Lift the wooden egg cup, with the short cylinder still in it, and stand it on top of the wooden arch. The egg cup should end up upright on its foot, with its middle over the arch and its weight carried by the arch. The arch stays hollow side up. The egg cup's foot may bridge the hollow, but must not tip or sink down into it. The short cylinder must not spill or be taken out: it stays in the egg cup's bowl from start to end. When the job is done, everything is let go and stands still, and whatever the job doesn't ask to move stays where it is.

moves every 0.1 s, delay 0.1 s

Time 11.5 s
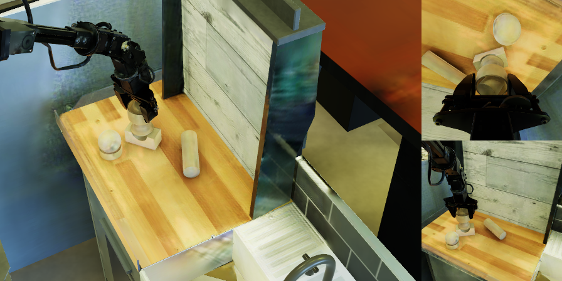C546 R468698462513598516424500565047

R501503498499500501504
R501503498
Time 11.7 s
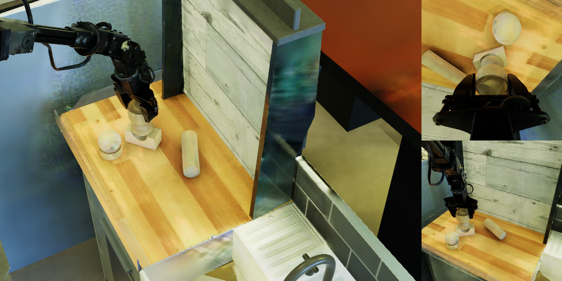C546 R468698463514598517424500565047

R502503498499501500490
R501502498
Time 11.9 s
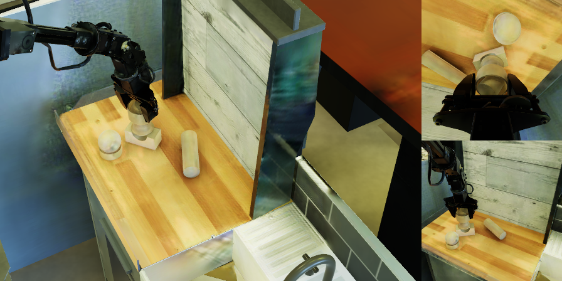C546 R468698463514598517424500565047

R500502498499500501504
R501502499
